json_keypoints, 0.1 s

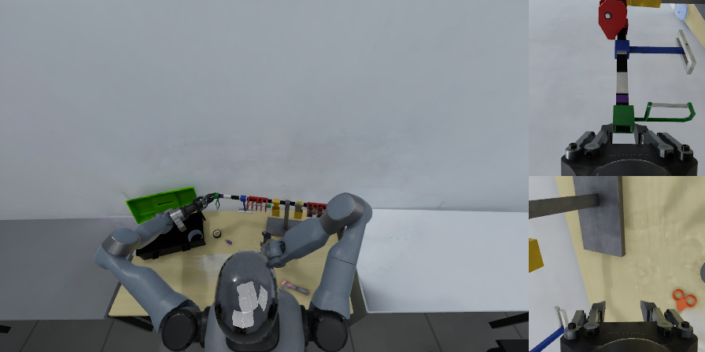R 438 -8 154, 62 26 -74, -78 18 -60, 46. L 636 253 274, 60 -80 0, 0 0 -100, 27. Camera -111 -51 1242, 68 2 -74, 0 -100 -3
{"right": {"points": [363.8, -38.5, 242.5, 464.2, -13.8, 173.4, 412.7, -2.0, 134.1]}, "left": {"points": [564.5, 348.9, 274.1, 636.4, 252.9, 250.3, 636.5, 252.9, 297.4]}}

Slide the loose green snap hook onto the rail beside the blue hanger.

{"right": {"points": [364.0, -38.5, 242.7, 465.0, -13.9, 174.0, 412.2, -1.8, 133.8]}, "left": {"points": [563.4, 341.8, 274.3, 635.2, 245.7, 264.2, 635.3, 245.7, 284.2]}}
